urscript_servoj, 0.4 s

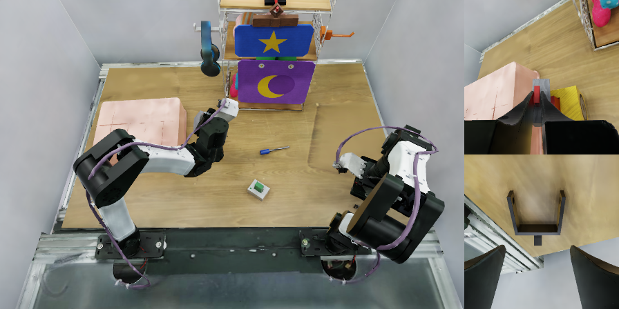R joints -35 70 43 -63 0 -99, 129 -438 74, 0 0 -100, 90 -44 0, 81. L joints -50 103 48 40 -54 21, 383 83 138, 98 11 -16, 0 -84 -54, 7. Camera -167 -19 861, 49 2 -87, -1 -100 -2
servoj([-0.6176, 1.2235, 0.7503, -1.0910, -0.0035, -1.7326]) # right
rq_move(1) # right
servoj([-0.8772, 1.8020, 0.8353, 0.6935, -0.9495, 0.3581]) # left
rq_move(234) # left

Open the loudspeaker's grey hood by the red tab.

servoj([-0.7639, 1.6148, 0.6681, 0.6785, -0.7532, -0.0088]) # left
rq_move(255) # left
